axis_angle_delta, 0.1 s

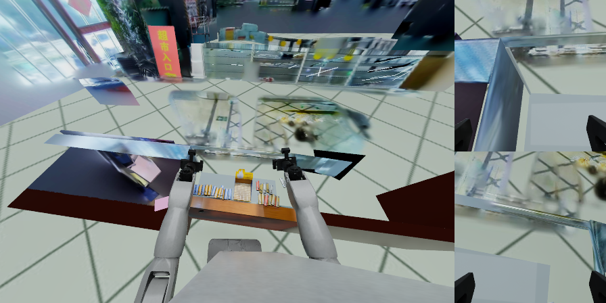R 604 -284 291, 79 -7 -60, 3 -99 16, 89. L 596 293 277, 79 9 -61, -2 -99 -17, 89. Base. Camera 160 60 1003, 58 1 -81, 1 -100 -1

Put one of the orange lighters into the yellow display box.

right gripper: 9.0
left position: 0.0 0.0 0.0; rotation: 0.00 -1.00 0.00 0.1
base: 0.9 0.3 0.0
